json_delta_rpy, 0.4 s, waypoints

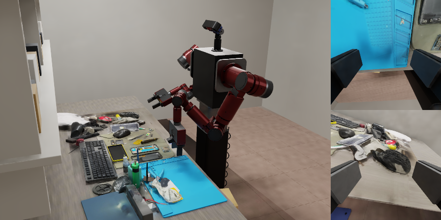R 288 -430 107, 92 0 -39, 10 -96 24, 78. L 378 300 94, 0 -1 -100, -6 -100 1, 78. Camera 941 1678 861, -32 -88 -34, -94 34 0

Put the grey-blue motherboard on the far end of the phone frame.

{"right": {"grip": 0.99}, "left": {"position": {"x": 1.1, "y": -151.6, "z": -35.9}, "rotation": {"roll": 0.1, "pitch": -0.2, "yaw": -2.0}}}
